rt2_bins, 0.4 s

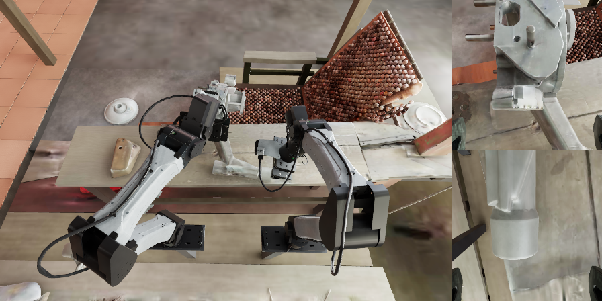R 228 -137 109, 7 25 -97, 99 -13 4, 91. L 302 87 245, 74 -10 -66, -14 -99 -2, 93. Camera -123 33 845, 48 0 -88, 2 -100 1

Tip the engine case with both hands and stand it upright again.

0 128 128 128 127 130 128 21 128 128 128 128 128 127 10
